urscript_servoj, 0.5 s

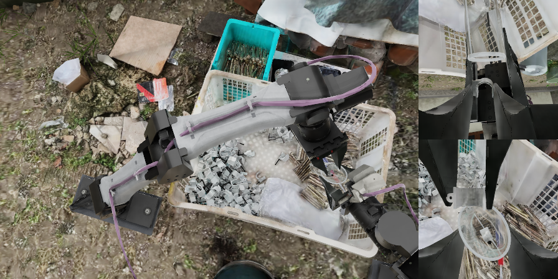R joints 57 74 7 51 10 2, 196 -114 405, 65 71 -27, 74 -68 1, 46. L joints -56 138 137 -81 23 -98, 200 -95 470, -24 -32 -91, 66 -75 9, 24. Camera 58 16 1224, 17 18 -97, 27 -95 -13
servoj([1.0022, 1.2846, 0.1241, 0.8885, 0.1747, 0.0399]) # right
rq_move(120) # right
servoj([-0.9699, 2.4084, 2.3958, -1.4180, 0.3934, -1.7050]) # left
rq_move(185) # left

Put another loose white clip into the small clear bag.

rq_move(123) # right
servoj([-0.9752, 2.4038, 2.3955, -1.4090, 0.4096, -1.7364]) # left
rq_move(197) # left
